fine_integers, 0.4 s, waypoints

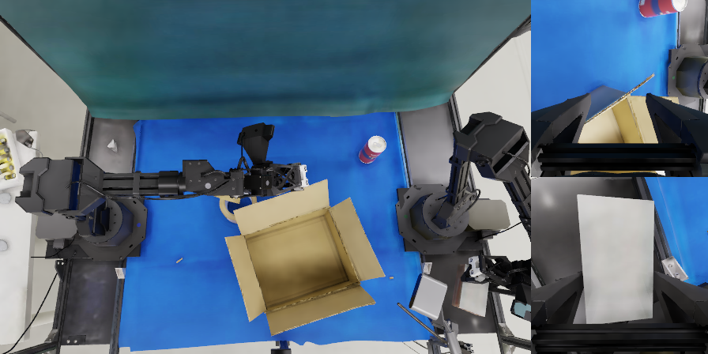R -179 -519 106, -25 29 -92, 33 92 20, 63. L 73 -45 234, 28 -56 -78, -5 -82 57, 53. Camera -143 20 1006, 27 0 -96, -2 -100 0
-17941,-51898,10647,-4330,-27824,-3579,6336,7327,-4543,23427,25022,490,3752,5253

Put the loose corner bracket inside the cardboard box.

-17936,-51899,10639,-4358,-27832,-3581,2240,7476,-4216,24334,24865,536,3752,5156
